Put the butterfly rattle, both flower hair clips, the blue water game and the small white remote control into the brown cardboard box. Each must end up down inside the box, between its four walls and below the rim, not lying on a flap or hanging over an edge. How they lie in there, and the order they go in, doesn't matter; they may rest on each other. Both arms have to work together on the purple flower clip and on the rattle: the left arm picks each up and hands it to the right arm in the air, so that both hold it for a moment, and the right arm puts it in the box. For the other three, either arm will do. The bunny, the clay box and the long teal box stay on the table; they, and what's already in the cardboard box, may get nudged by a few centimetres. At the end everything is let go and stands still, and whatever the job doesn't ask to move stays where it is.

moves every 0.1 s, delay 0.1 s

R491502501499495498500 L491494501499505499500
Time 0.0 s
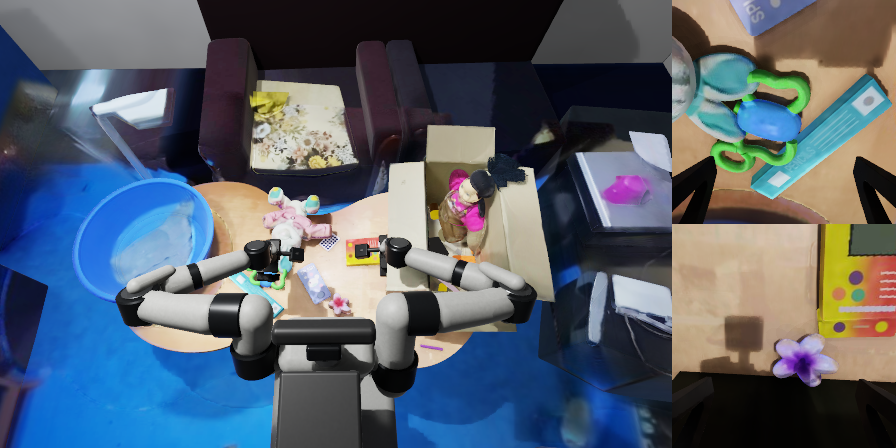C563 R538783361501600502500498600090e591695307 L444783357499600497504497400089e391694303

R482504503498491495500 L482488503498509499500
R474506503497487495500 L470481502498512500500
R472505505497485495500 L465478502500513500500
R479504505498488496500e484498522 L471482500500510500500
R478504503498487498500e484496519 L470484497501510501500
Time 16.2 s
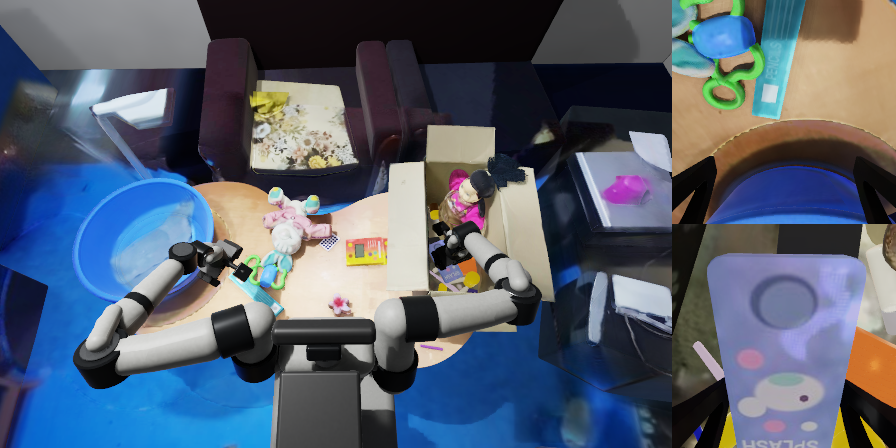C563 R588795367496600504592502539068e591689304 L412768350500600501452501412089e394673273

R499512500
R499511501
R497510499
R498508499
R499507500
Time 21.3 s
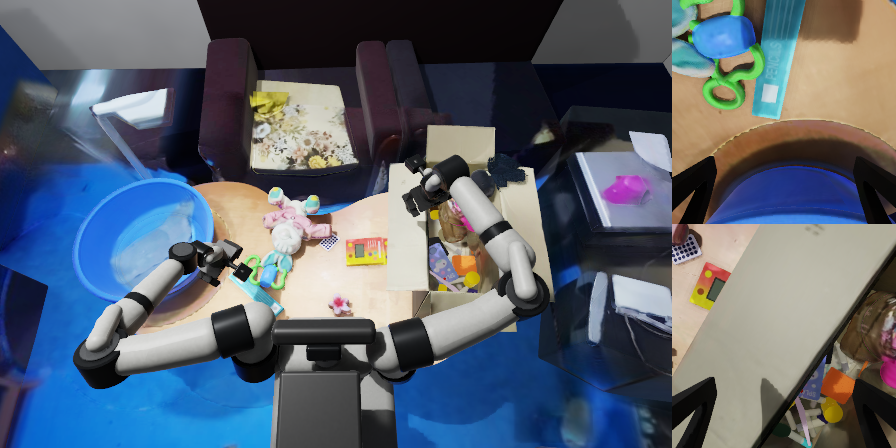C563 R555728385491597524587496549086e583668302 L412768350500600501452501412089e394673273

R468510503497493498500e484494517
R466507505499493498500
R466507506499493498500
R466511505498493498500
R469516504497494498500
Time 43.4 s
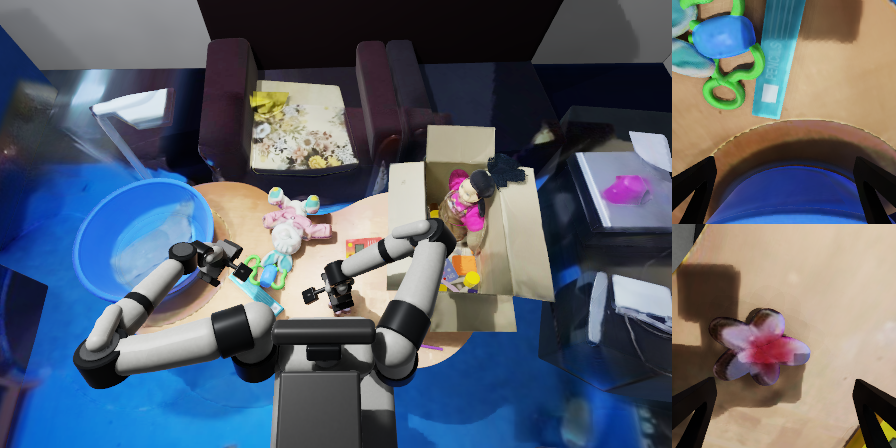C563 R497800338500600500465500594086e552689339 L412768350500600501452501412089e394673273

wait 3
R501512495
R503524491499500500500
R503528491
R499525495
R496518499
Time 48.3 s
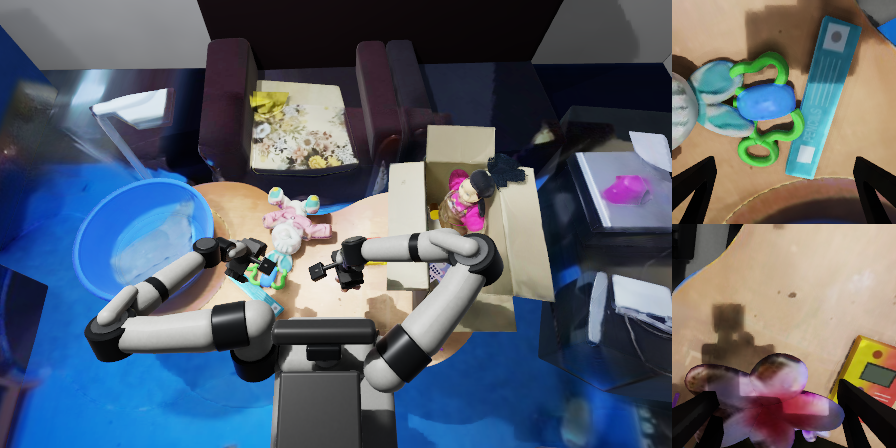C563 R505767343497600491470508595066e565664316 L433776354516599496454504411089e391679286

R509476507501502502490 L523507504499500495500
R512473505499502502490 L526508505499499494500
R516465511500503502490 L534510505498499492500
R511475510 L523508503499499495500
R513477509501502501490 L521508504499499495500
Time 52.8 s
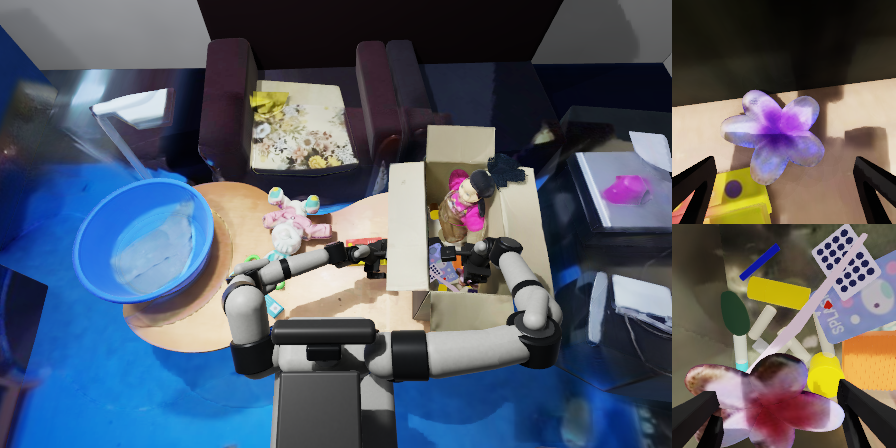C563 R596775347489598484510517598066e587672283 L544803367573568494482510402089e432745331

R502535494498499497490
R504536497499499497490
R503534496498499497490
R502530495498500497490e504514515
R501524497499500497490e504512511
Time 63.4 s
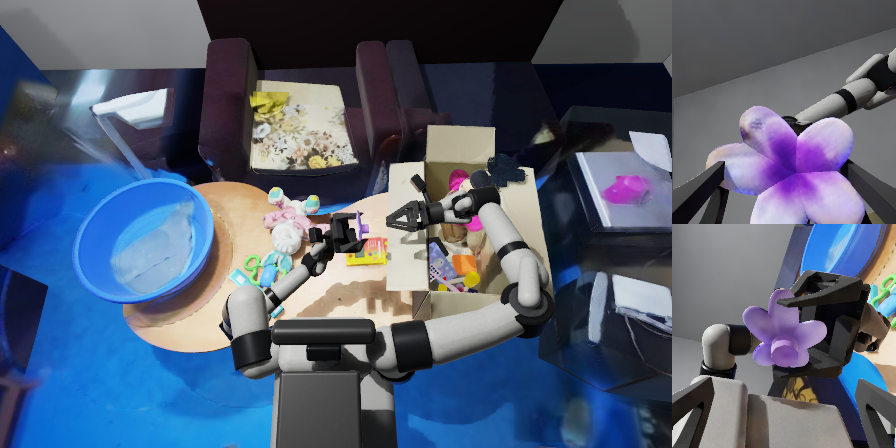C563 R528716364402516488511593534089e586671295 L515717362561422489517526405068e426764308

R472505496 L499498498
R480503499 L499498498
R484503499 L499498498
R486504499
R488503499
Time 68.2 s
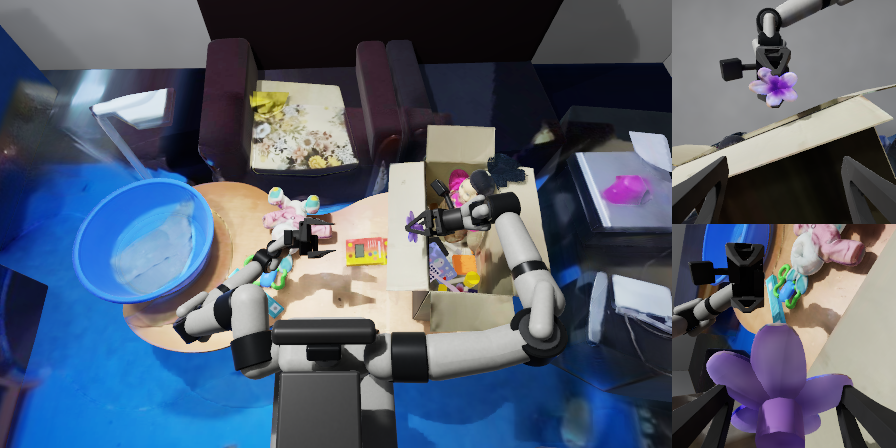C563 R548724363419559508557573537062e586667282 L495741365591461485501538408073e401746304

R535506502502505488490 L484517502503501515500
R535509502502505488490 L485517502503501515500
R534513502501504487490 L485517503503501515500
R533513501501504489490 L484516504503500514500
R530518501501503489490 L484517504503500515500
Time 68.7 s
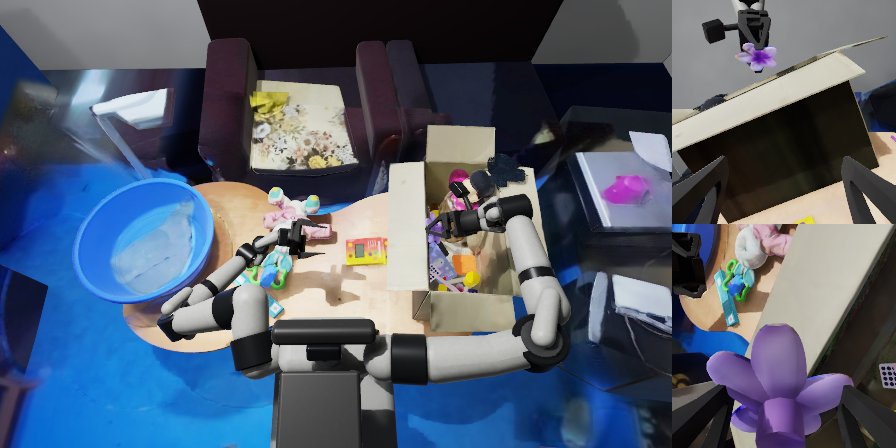C563 R564729365434573516573558535062e586667279 L488748366597484483491541409073e395737304

R529524501500502488490 L483519503503501516500
R527525500499502489490 L483516504503501515500
R523528500498501489490 L483516505502500515500
R519531501498500489490 L483518504502500516500
R516531500498500490490 L483516503503501515500
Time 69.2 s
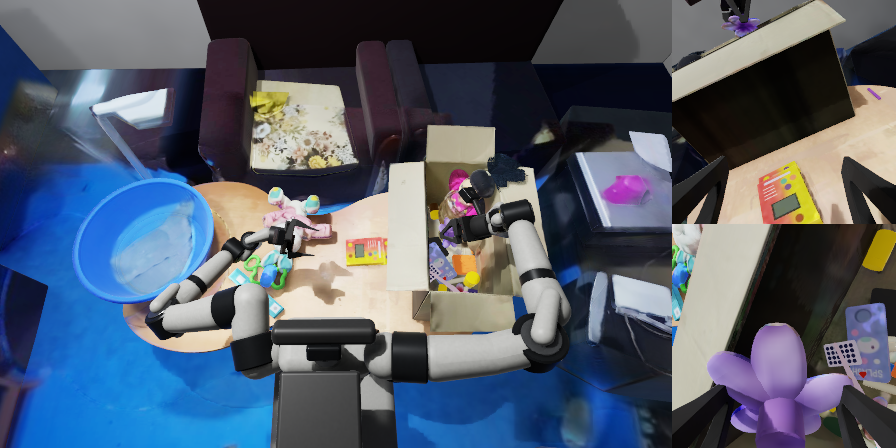C563 R577739366449584519584543533062e586668280 L480756367598508483481541411073e391729304

R512533500498499490490 L483515504503501515500
R510535500498498490490 L481517504503501516500
R507534499497498491490 L482516504502500515500
R506535499497497492490 L481515504502500515500
R505536501498497492490 L481516504502501515500
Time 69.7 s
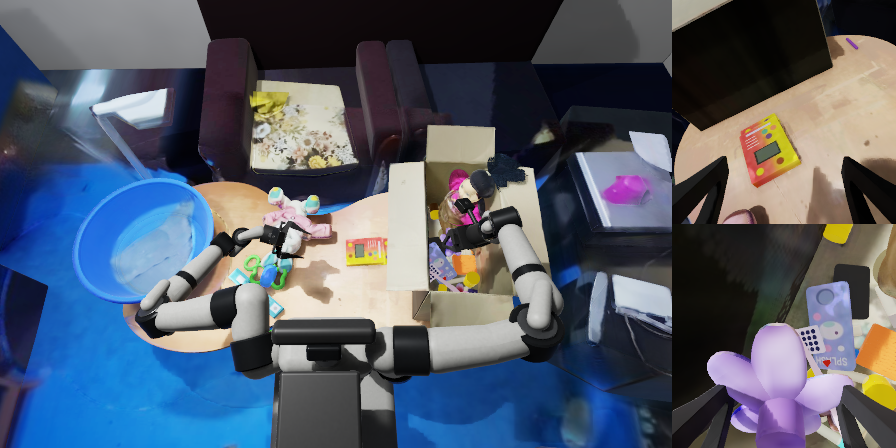C563 R583755366464592515589530533062e587671285 L473764368593532483470538412073e389721303

R503535500498497492490 L482514504502501514500
R504536499497497492490 L481514504502501514500
R504536502498497492490 L478516504502500516500
R504534502498497493490e505515517 L479514504502500515500
R504535500497497493490e505516517 L479513504502500515500
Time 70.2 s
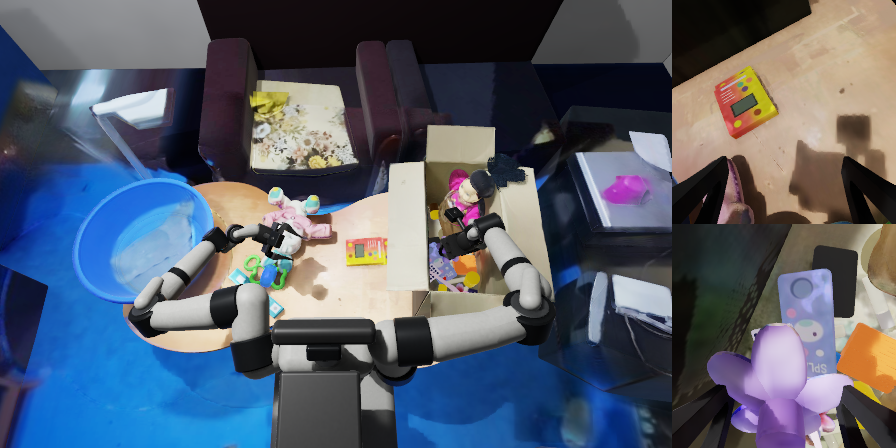C563 R585773367476596512591519537062e588675293 L464772370582554483461532413073e388716303

R505537500497497493490 L479513502501501515500
R504535499498498493490 L480512502501501514500
R503536501498497493490 L477514502502501515500
R504537501498497493490 L475515502502501517500
R503529502498497494490 L480511501501501514500
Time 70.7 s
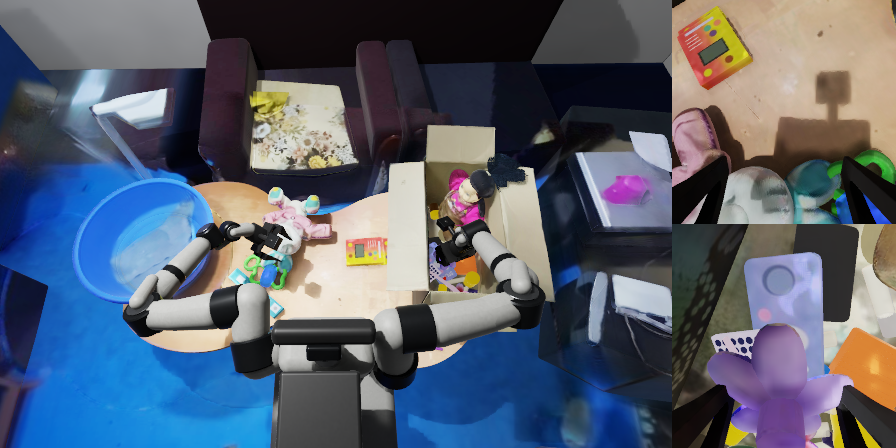C563 R587789368487599508591509540062e589683302 L453780371566573484454523414073e387712302

R501523501498498495490 L478512501502501515500
R502520502499498495490 L473517501503501518500
R503513502500498497490 L468520501502500521500
R501506500 L468520501502500521500
L470519501503501521500
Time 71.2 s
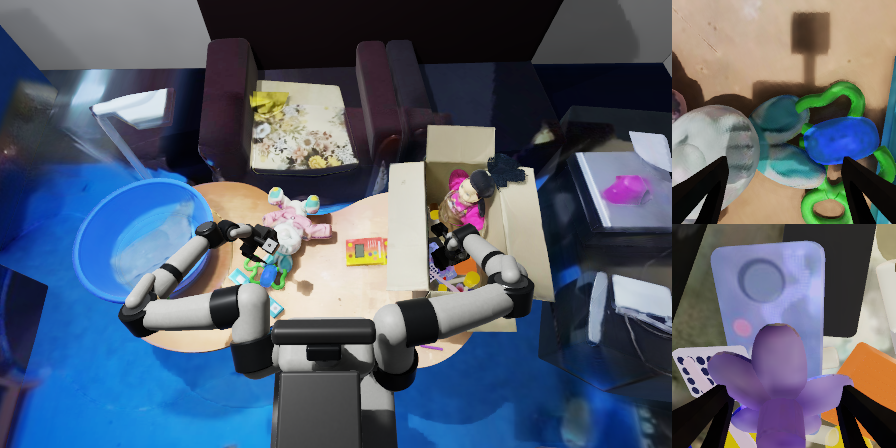C563 R588799368493600506591504542062e588688308 L440788372541590487449511415073e387709302

L470518501502500520500
R502499502 L482510501501500512500
L485508502501500510500
L484509502502500511500
L485510500501500511500
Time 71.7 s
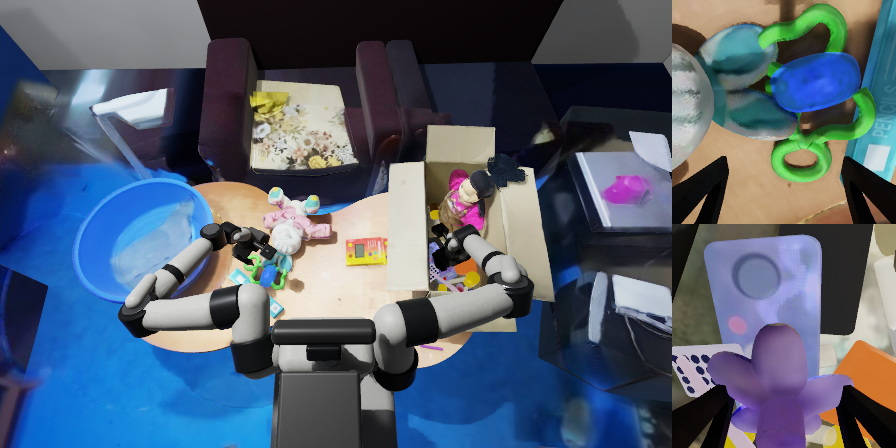C563 R589799368494600506591503542062e588688308 L428796373516598490447500415073e387709302

L489508500501501509500
L494505500500500505500
L496504499500500503500
L495504499500500504500
L494505499500500505500
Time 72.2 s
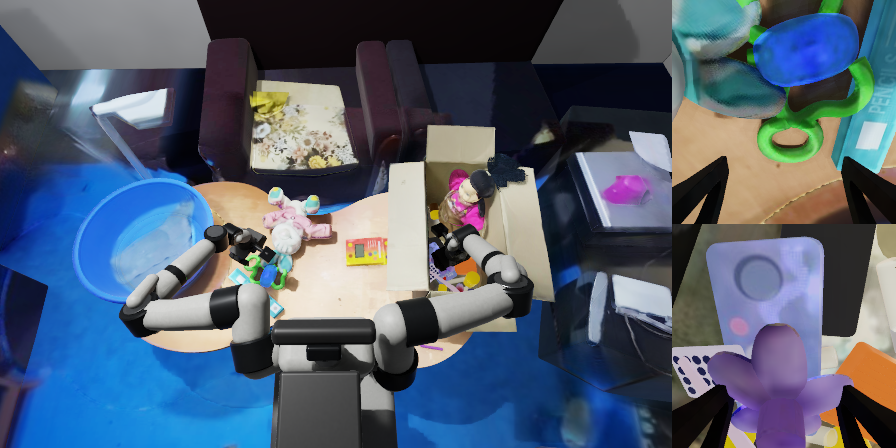C563 R588800368493600506590504543062e588688308 L423798373505600492448496415073e387709302

L496505498500500504500
L497505498500500503500
L497505498500500503500
L496505498500500503500
L497504498499500503500
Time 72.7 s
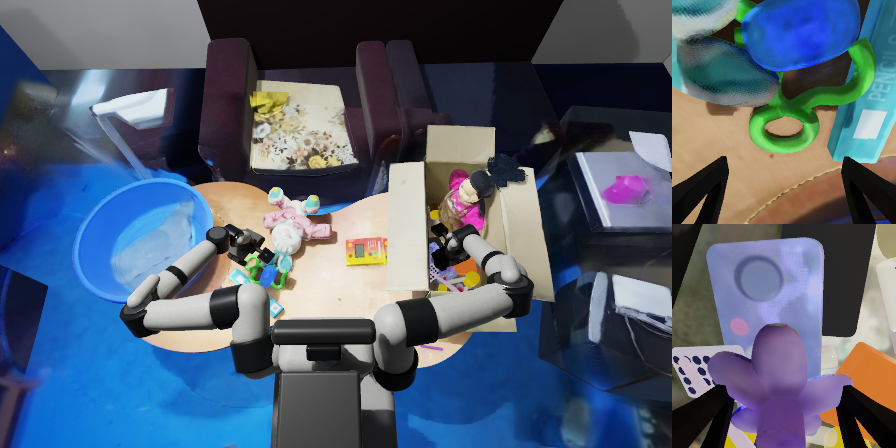C563 R588799368493600506590504543062e588688308 L420800374499600493448494415073e387710302

L499504497
L501503498
L500502498
L500502498
L500502498
L499502498
L499502498
L500502498
L500501498
L500501498
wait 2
R500500499500500500520 L501512500501502499490
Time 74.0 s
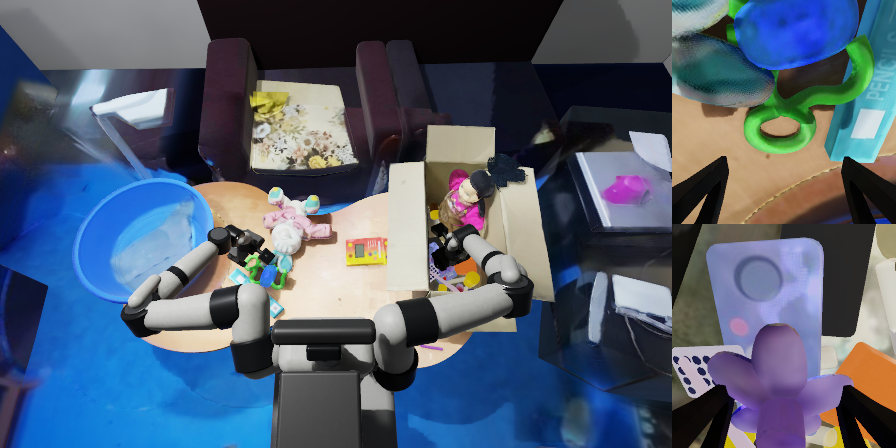C563 R588799368493600506590503543062e588688308 L420800373497600493448492415073e387711302

R499500500500500500520 L502524501503505498490
R500500500500500500518 L503529500502504497494
L501527499
R499490499501500502500 L501519501
R498481498501499504500 L502515501
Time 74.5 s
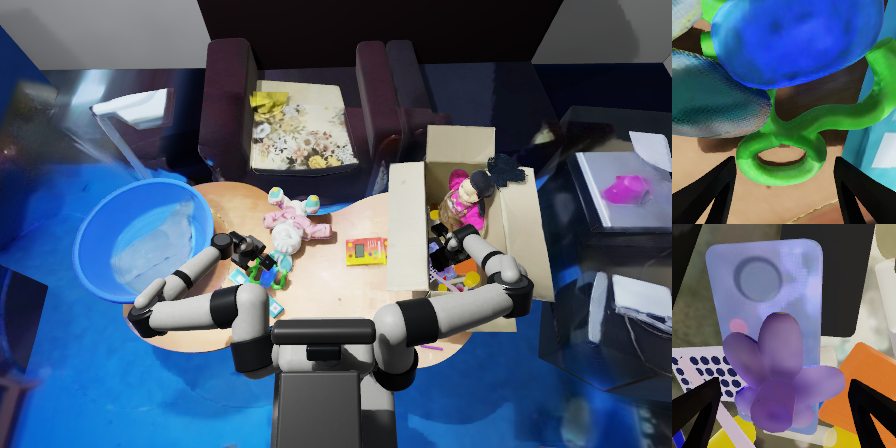C563 R588799368493600506590504543080e588688307 L420811373497600494445493417063e388717302

R499469499503498505500 L501509501
R501464498503498506500 L501506501
R501475497502499504500 L500503502
R501475500503498504500 L500502502501500499460
R497470499503497505500 L500501502501500500460
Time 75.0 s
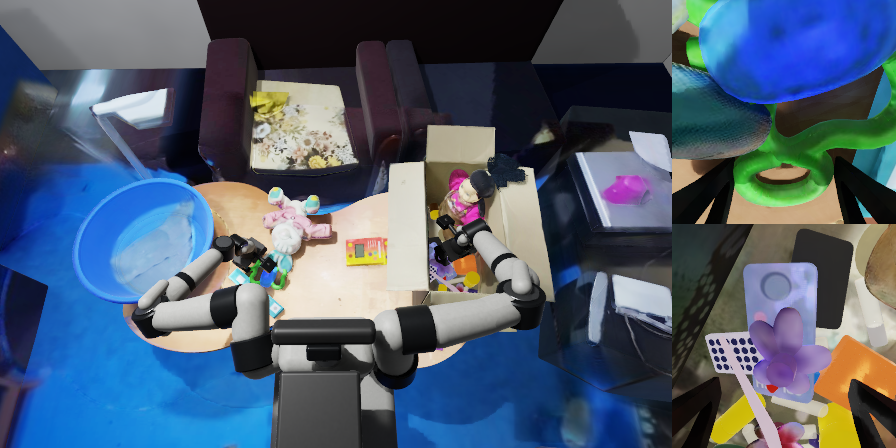C563 R587785369484598510588509546080e589681300 L420814372498600494445494417057e389719303

R497473499502497505500 L500501502501500500460
R500468504503497504475 L500501501501500500460
R497467504503496506475 L500501501501500499460
R497471503503497505486 L500501501501500500460
R499468508504497504500
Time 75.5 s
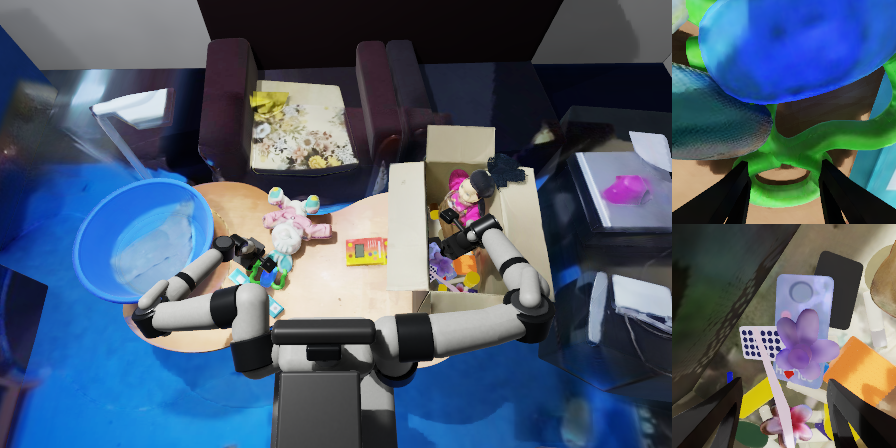C563 R586772369474596511584516552053e588676293 L420814373498600494444494417042e389719303

R495467508503495506500
R496471508503495505500
R497470510504495504500
R498468510504495505500
R499472510503496504500
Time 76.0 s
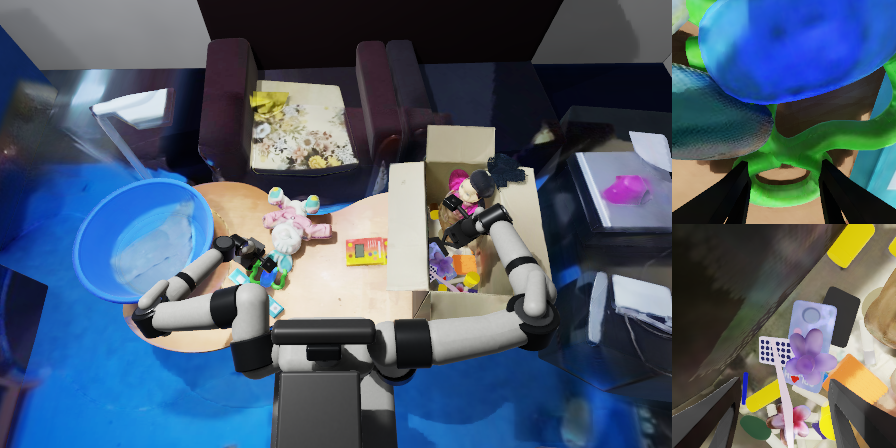C563 R582758373465593512577522560055e588672290 L420814373497600495444494417042e389719303

R497467514504495504500 L499490501
R493464515504492506500 L499479501
R487460519505490506500 L497463501
R483461520505489506500 L495450504
R481471515503490505500 L491452502
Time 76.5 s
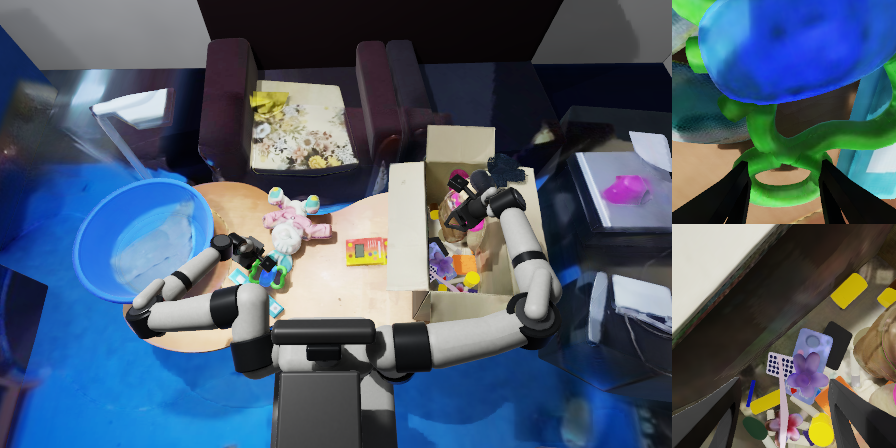C563 R580740380455588513567524570055e587670290 L421807371499600494444495417042e387714302

R483478512503492504500 L490459501
R491489507502496502500 L494475501
R497495503 L498487502
L500495501
L501496501
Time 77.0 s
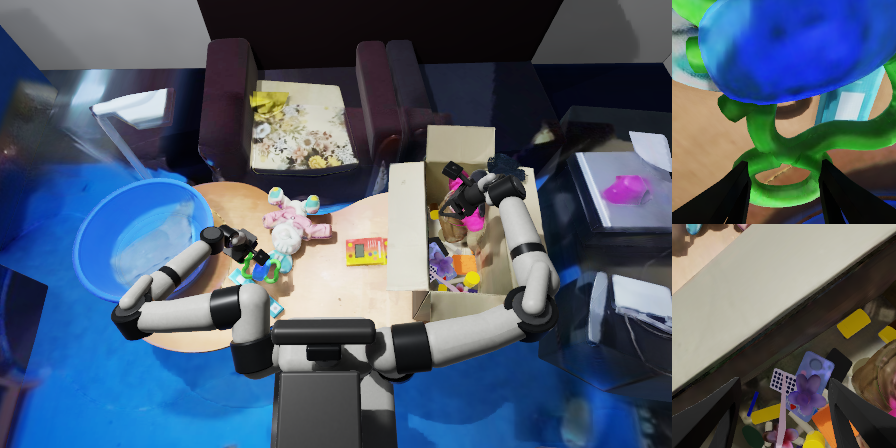C563 R574732384450586512560525576055e586669292 L418795372497600495445495417042e386704299

L502496501
L501496501
L501496501
L501496501
L501496501
L501496501
L501496502
L500497502
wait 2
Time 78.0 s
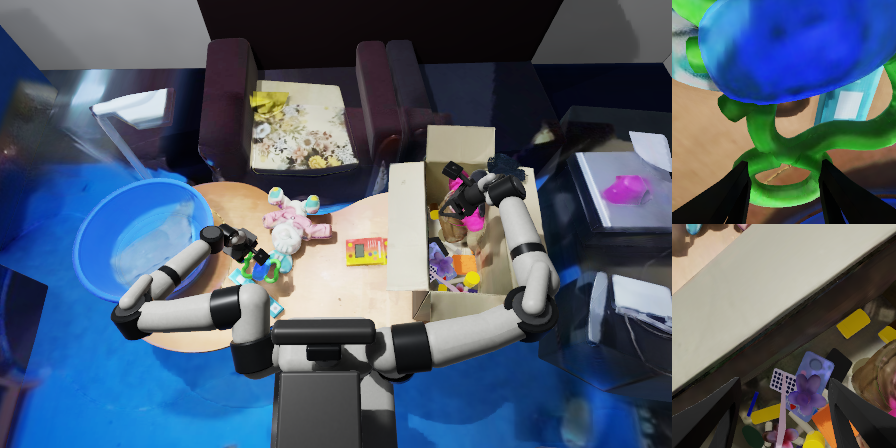C563 R574732384450586512560525576055e586669292 L418794372497600495445494417042e386703299

hold
R494496500502496497500
R488491500504492494500
R481485500507487490500
R479484500508486488500
R478485499508486487500 L509495500497496496490
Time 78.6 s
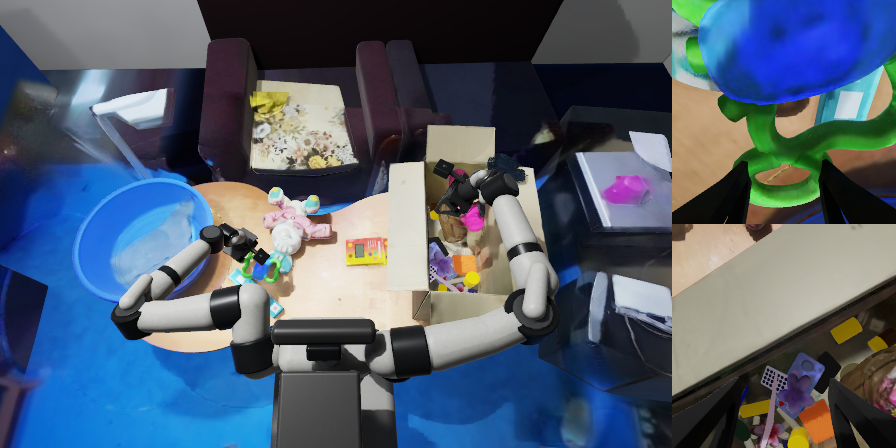C563 R569728384456589512551514585055e585667291 L418794372498600495445494417042e386703299

R479486499507485487500 L517491500495493493490
R479487500507485488500 L525485503494490491490
R477488500507484488500 L527483503492488490490
R476490499507484488500 L531482504491488489490
R476490499507484488500 L531482504490488490490
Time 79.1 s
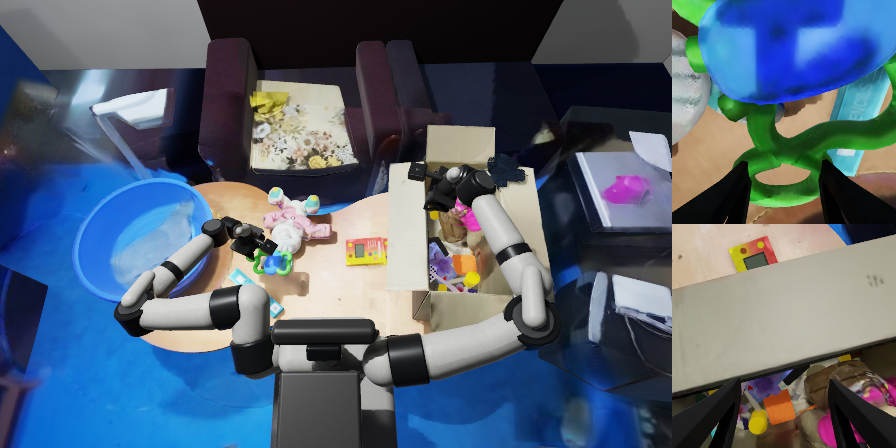C563 R559721383473595515529494596055e583664287 L429788372514598484456492411042e387705302

R476492499507485488500 L532482503490488490490
R476493499507485487500 L532482504490488489490
R476495499507484487500 L531482504489489489490
R476495500508484488500 L531482504489489490490
R477496500508484488500 L533482504489489490490
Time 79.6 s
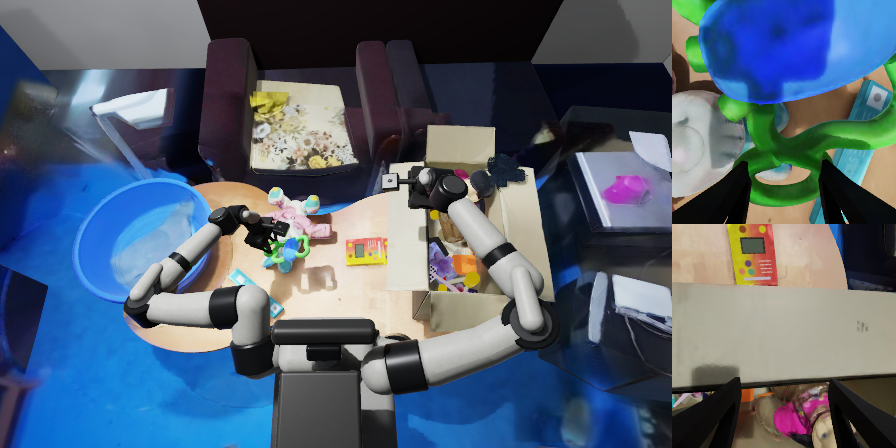C563 R548717383489597521500479598055e581661286 L445778373537589472472481406042e389709307

R476497499507484488500 L533481505488489490490e509501515
R475498499507484488500 L532481505488489490490e510500516
R475498499507484488500 L532481506488489490490
R485500499504491492500 L520489504493493494490
R485499499504491493500 L520490504493494495490
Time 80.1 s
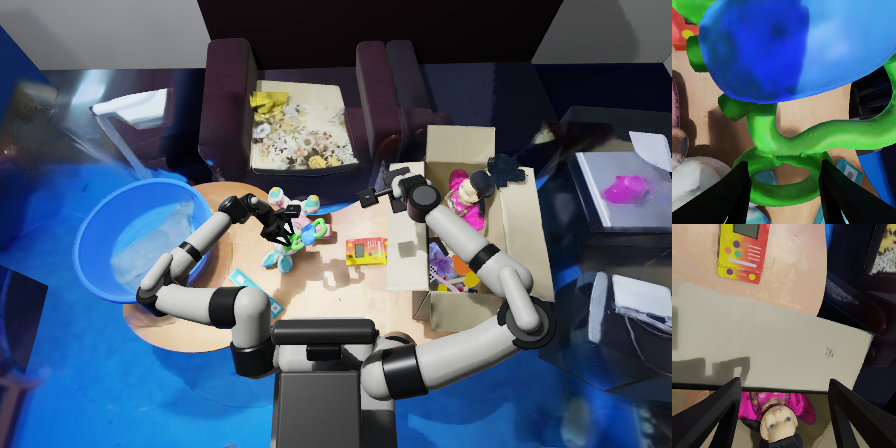C563 R537715382501595531470470591055e579659286 L462769375557573463484466407042e393711314

R482499499506488490500 L525486504489491493490
R483500498504490493500 L521489504493494494490
R481499498504489493500e499500505 L521489504493494494490e507499510
R482498500506487490500 L525486506490492492490e509500512
R484500498504490493500 L520489505493494495490
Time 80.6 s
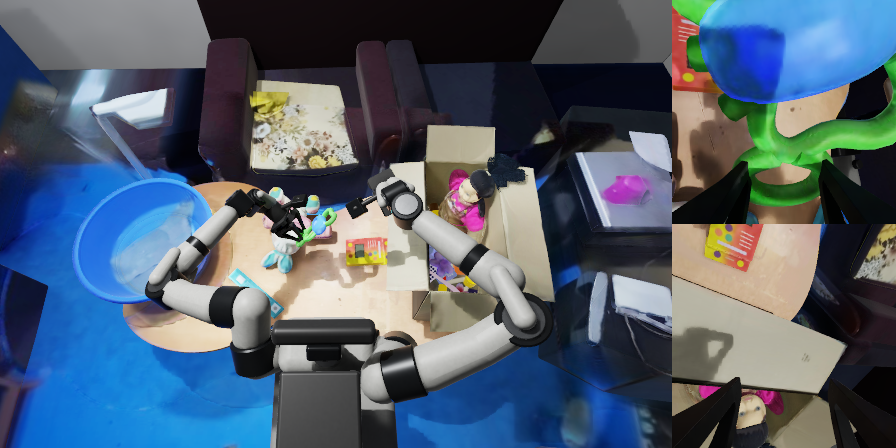C563 R530714382509591540451469581055e577658287 L472762376569560460490453412042e396713319

R484500498504491493500 L522489503492495495490
R482498498506488491500 L525486504489493493490
R482500497504489493500 L522489504492495494490
R483500497504490493500 L522488503492495494490
R483499499505489491500 L525486504489494493490
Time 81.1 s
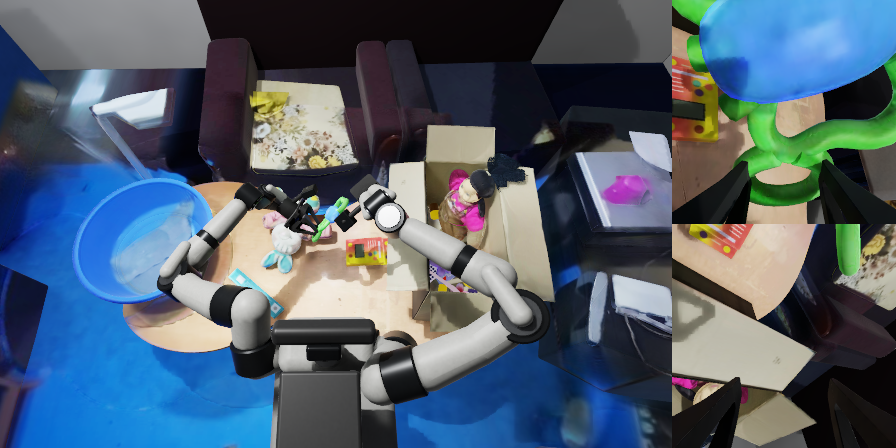C563 R522713381512586549434470569055e575657288 L484755377579544458490441420042e401716324

R483499497505490492500 L523487504491495494490
R482500496504490493500 L525487501492496494490
R484499498505490492500 L526484501491495493490
R483499498505489492500 L526485501491496493490
R479500496505488490500 L527485498491497493490
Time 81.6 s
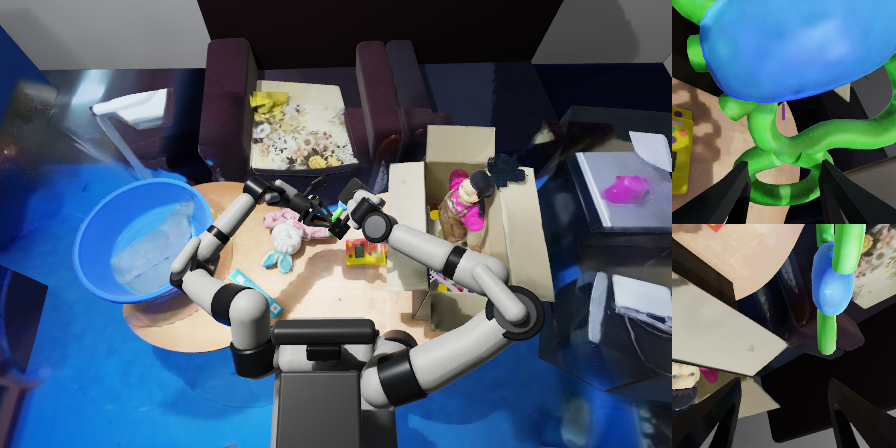C563 R515712380515580559420475555055e573655289 L496745378587527458487431429042e406720328

R477500496506487488500 L527483498492496493490
R483501497504491492500 L517491498495498496490
R493502497501496497500 L505501499
R503512509e495499506 L499506500
R505521519 L499506500
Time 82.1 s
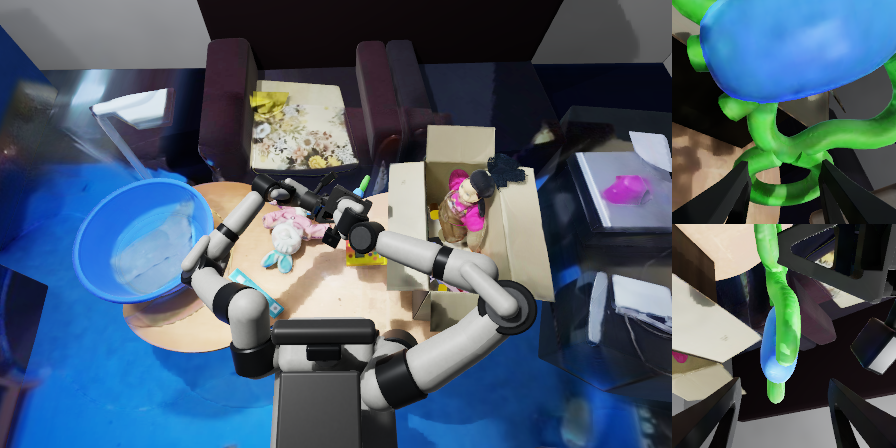C563 R508712379516574566411482542055e570653292 L505738378590516458482427434042e410724331

R506525522 L499506500
R502522518 L498506500
R503517514 L498506500
R502514512 L499506500
R502512510 L499506500
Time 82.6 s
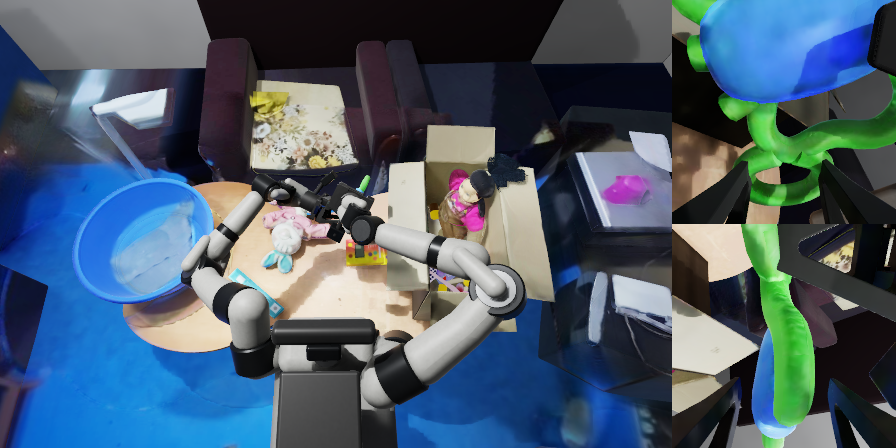C563 R510721387516574566411482541055e568654298 L505738378590516458482427434042e410724331

R502512508 L498506500
R502509508 L498506500
R501506506 L499506500
R501505505 L499506500
R501505504 L498506500
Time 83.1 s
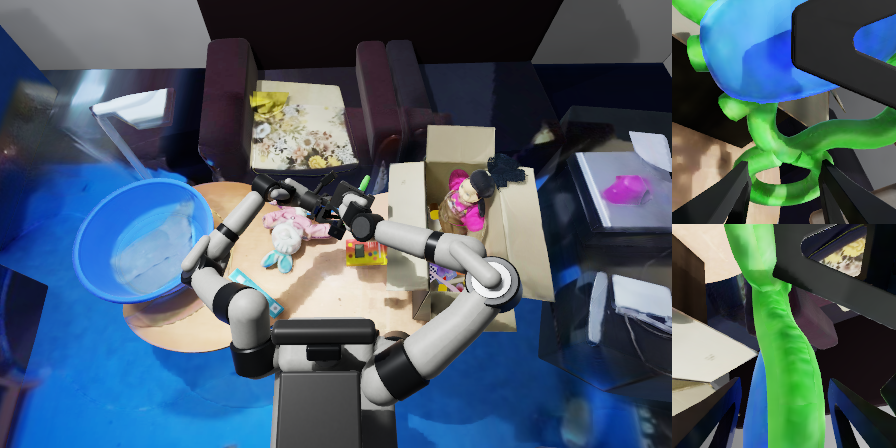C563 R511725390516574566411482541055e567656302 L505738378590516458482427434042e410724331

R502506505 L498506500
R502506505 L499506500
R501504504 L499506500
R501504503 L498506500
R501504503 L498506500
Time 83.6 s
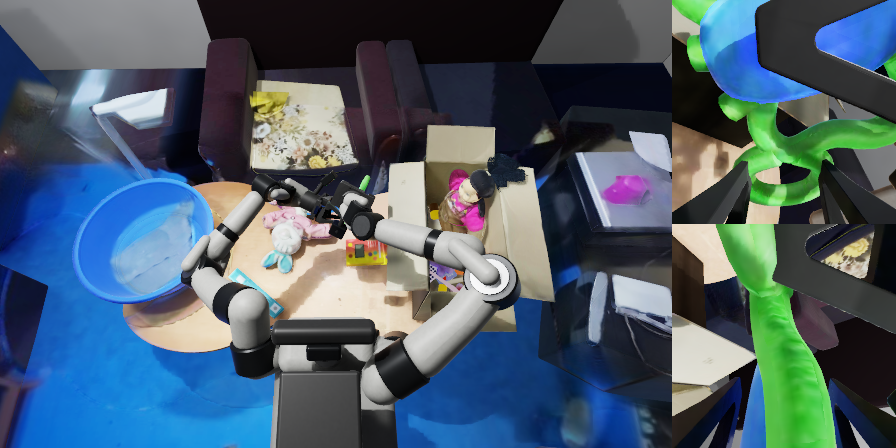C563 R511726392516574566411482541055e567656303 L505738378590516458482427434042e410724331

R501504503500500500460 L499506500
R501502502500500500460 L499506500
R500501501500500500460 L498506500
R498500501500500501479 L499505499
R499500501500500501480 L500504498
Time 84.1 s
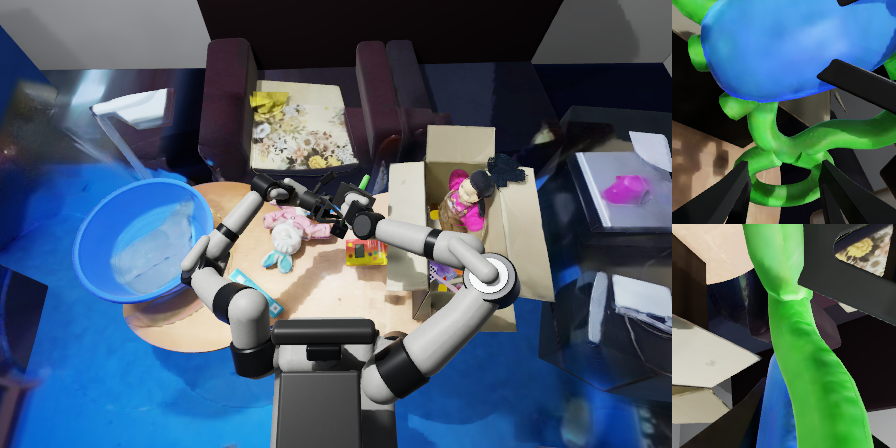C563 R513728392516574565411483542021e567656304 L504738378590516459483427434042e410724331

R498501500500500500480 L500504498
R498500500500500500481 L500505498
R498501500 L500505498
R498501500 L500505498
R498501500 L500505498
R497501500 L500504498
R498500500 L500503499
R498499501 L500502499
hold
hold
R498499501
R498499501
R499499501
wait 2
L501501500501500500540
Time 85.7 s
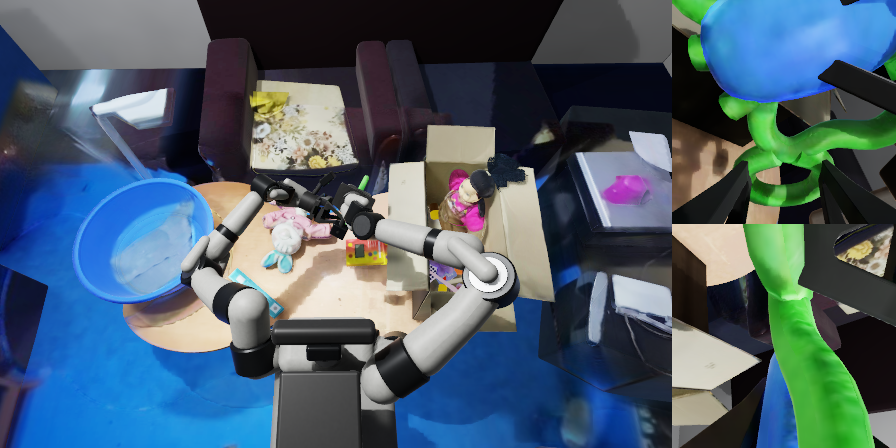C563 R512728392516574565411483542020e567657304 L504739378590516459484426434042e410724331

L501501500500500500540
L500501500500500500536
L498500503500499500516
L498500503
L498500503
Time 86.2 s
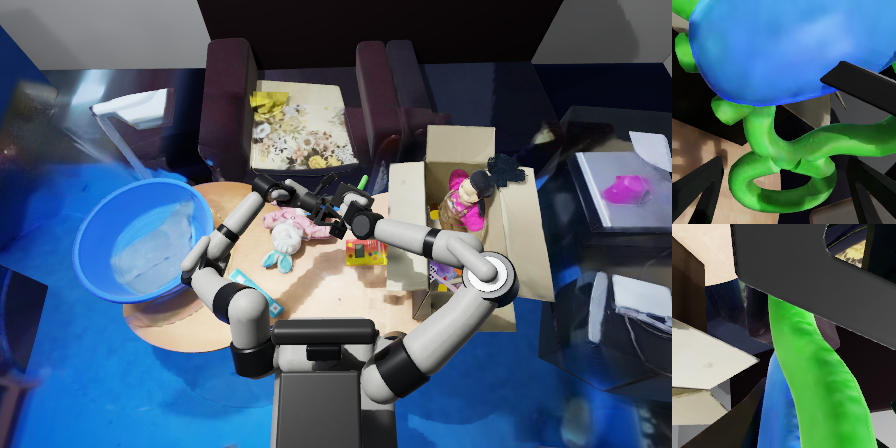C563 R512728392516574565411483542020e567657304 L505739377589517458483427434080e410724331

L498500503
L498500503
L498500502
L498500503
L487498508
L475495514
L465494518
L462490521
L471490516
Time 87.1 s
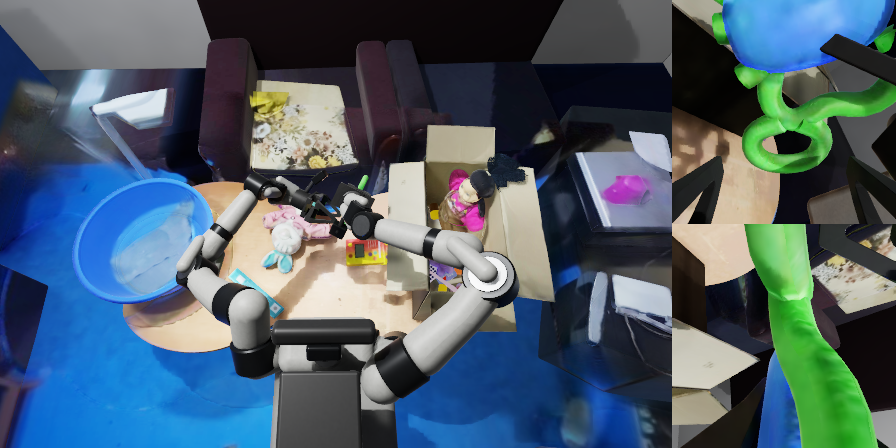C563 R512728392516574565411483542020e567656304 L496739381589517458483426435080e408721330

R511493494496498500490 L472491516
R522486489492497500490 L468490517
R524483491493499500490 L472491516
R527484494494500500490 L477491513501498499508
R529490489492498500490 L480491510501499499508
